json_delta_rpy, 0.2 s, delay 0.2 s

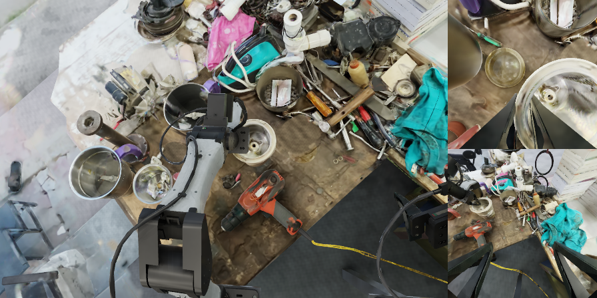R 252 -182 307, 72 29 -63, 37 -93 -1, 97. L 414 192 105, 30 -8 -95, -9 -99 5, 20. Camera 167 72 915, 26 18 -95, 3 -98 -17

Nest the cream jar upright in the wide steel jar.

{"right": {"grip": 1.00}, "left": {"position": {"x": 3.5, "y": 10.4, "z": 32.3}, "rotation": {"roll": -0.2, "pitch": 0.6, "yaw": 3.1}, "grip": 0.00}}
